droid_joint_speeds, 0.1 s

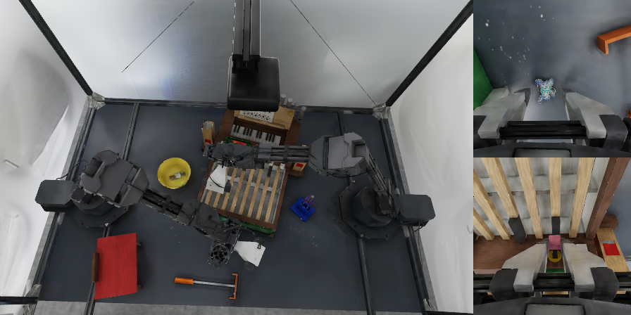R joints -10 37 -21 -23 76 -77, 150 26 97, 35 -8 -93, 24 97 1, 14. L joints -18 30 2 3 57 4, -138 31 23, 0 -2 -100, -92 39 0, 44. Camera -283 6 998, 43 0 -90, 4 -100 2

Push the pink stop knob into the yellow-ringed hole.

[-0.04, -0.13, 0.24, -0.05, -0.28, 0.12, 1.00, 0.00, 0.01, 0.01, 0.00, -0.02, 0.00, 0.28]
